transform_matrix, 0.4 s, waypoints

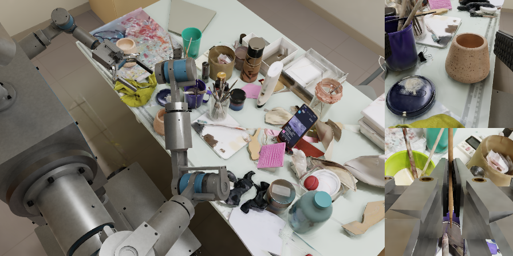R 570 171 185, 60 47 -65, 73 -65 21, 3. L 407 215 144, 31 -90 -31, -94 -33 0, 93. Camera 54 -508 1086, 33 41 -85, 78 -62 0
right matrix: 0.319 0.730 0.605 0.570 0.601 -0.649 0.466 0.171 0.733 0.215 -0.646 0.185; gripper: 0.003
left matrix: 0.106 -0.944 0.313 0.407 -0.294 -0.331 -0.897 0.215 0.950 0.003 -0.312 0.144; gripper: 0.093

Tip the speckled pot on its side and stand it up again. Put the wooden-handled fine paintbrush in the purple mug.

right matrix: 0.322 0.727 0.606 0.567 0.602 -0.651 0.461 0.154 0.730 0.217 -0.648 0.152; gripper: 0.000
left matrix: 0.100 -0.944 0.316 0.409 -0.296 -0.331 -0.896 0.214 0.950 -0.004 -0.312 0.144
